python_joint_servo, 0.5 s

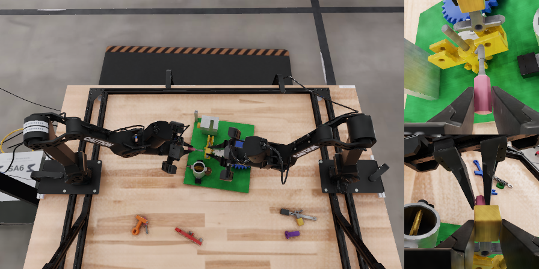R joints -2 106 39 48 14 -13, 66 -1 99, 29 90 -33, 94 -19 29, 18. L joints 12 91 32 22 0 37, 89 75 70, 19 -77 -61, -85 18 -49, 11. Camera -306 25 1042, 42 0 -91, 0 -100 -1
right.servo_j([-0.036, 1.852, 0.672, 0.835, 0.246, -0.227])
right.gripper.move(0.018)
left.servo_j([0.217, 1.596, 0.567, 0.381, -0.006, 0.654])
left.gripper.move(0.011)

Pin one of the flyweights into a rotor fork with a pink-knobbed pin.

right.servo_j([-0.039, 1.861, 0.672, 0.845, 0.244, -0.233])
right.gripper.move(0.002)
left.servo_j([0.202, 1.628, 0.555, 0.424, -0.028, 0.639])
left.gripper.move(0.000)
